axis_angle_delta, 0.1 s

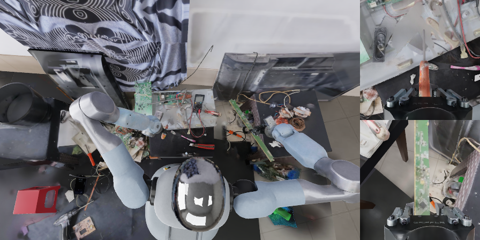R 410 -416 117, 30 18 -94, 56 -83 2, 42. L 342 167 121, 12 -16 -98, -30 -95 12, 22. Camera 43 49 1340, 31 2 -95, 7 -100 0

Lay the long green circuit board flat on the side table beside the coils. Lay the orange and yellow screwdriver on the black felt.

right position: 0.4 -3.3 -0.4; rotation: 0.00 0.00 -1.00 4.9; gripper: 3.0
left position: -2.2 -0.1 -0.9; rotation: -0.11 0.14 0.98 4.1; gripper: 0.0
